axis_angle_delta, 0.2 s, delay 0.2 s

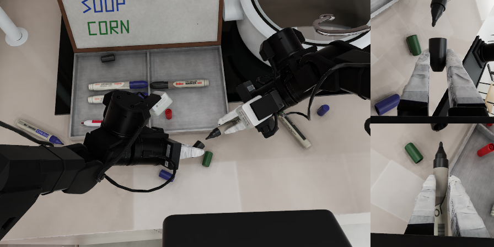R 314 -52 82, -22 73 -64, 84 48 26, 16. L 267 17 82, 12 -83 -55, -46 -54 71, 18. Camera 99 39 684, 35 -1 -94, -3 -100 0

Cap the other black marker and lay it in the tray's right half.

right position: -0.2 0.2 0.2; rotation: 0.54 -0.70 0.47 0.7; gripper: 0.0
left position: 0.1 -0.1 0.0; rotation: -0.60 -0.80 0.04 0.1; gripper: 0.0
